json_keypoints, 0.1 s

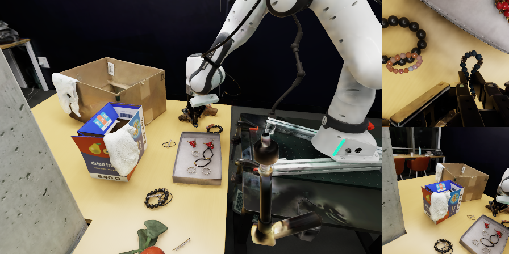R 581 -167 67, 1 1 -100, 79 61 1, 16. Camera 404 752 683, 17 -80 -57, -98 -21 0
{"arm": {"points": [580.1, -168.4, 186.7, 567.2, -177.8, 66.5, 595.4, -156.2, 67.0]}}

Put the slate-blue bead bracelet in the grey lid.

{"arm": {"points": [572.1, -131.6, 197.5, 565.0, -139.1, 77.5, 578.8, -124.7, 77.4]}}
